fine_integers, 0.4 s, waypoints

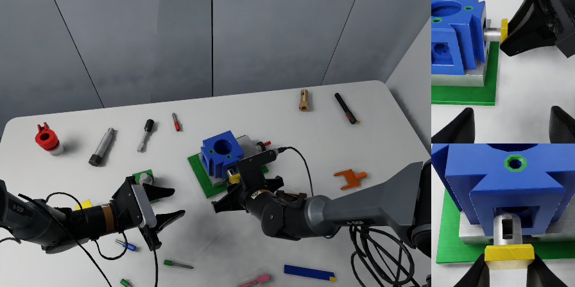R 314 -43 64, 68 21 -71, 27 -96 -3, 25. L 269 104 103, 29 -86 -42, -95 -32 2, 52. Camera 10 48 710, 55 -8 -83, -14 -99 0
31363,-4309,6355,-27651,-3589,-11429,2548,26941,10394,10346,18080,-12742,11408,5232

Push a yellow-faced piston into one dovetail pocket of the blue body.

31777,-4780,6018,-27824,-3538,-11555,0,26944,10392,10359,18086,-12733,11394,5183
